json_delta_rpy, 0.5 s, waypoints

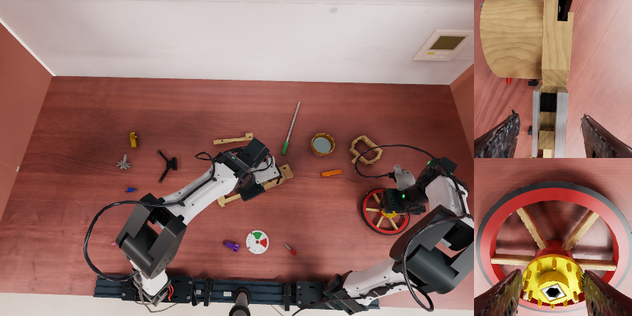R 258 -450 50, -1 2 -100, -2 -100 -2, 51. L 304 -17 78, 11 -26 -96, -90 -43 1, 51. Camera 47 17 934, 38 2 -93, 4 -100 -1

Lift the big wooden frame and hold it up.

{"right": {"position": {"x": 0.6, "y": 2.1, "z": -1.0}, "rotation": {"roll": 0.4, "pitch": -0.4, "yaw": 0.0}, "grip": 0.12}, "left": {"position": {"x": 1.8, "y": 0.3, "z": -15.3}, "rotation": {"roll": 1.1, "pitch": 0.9, "yaw": -1.0}, "grip": 0.54}}
